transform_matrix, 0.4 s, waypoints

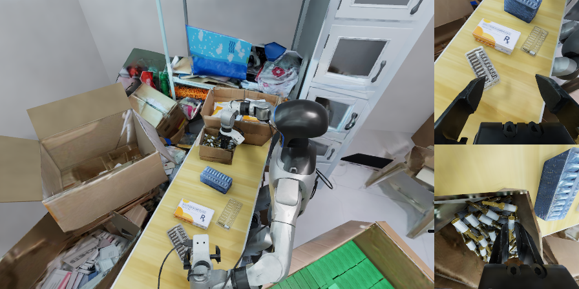R 286 -196 93, 3 22 -97, 24 94 23, 9. L 214 285 115, 24 -68 -69, -94 -35 2, 82. Camera 92 515 920, 21 -65 -74, -95 -31 0
right matrix: -0.970 0.241 0.032 0.286 0.242 0.944 0.225 -0.196 0.024 0.226 -0.974 0.093; gripper: 0.009
left matrix: 0.259 -0.935 0.241 0.214 -0.642 -0.353 -0.680 0.285 0.721 0.021 -0.692 0.115; gripper: 0.082

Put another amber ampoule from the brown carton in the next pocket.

right matrix: -0.973 0.227 0.026 0.277 0.227 0.947 0.229 -0.173 0.027 0.229 -0.973 0.157; gripper: 0.003
left matrix: 0.263 -0.933 0.246 0.214 -0.643 -0.360 -0.676 0.285 0.719 0.020 -0.695 0.114
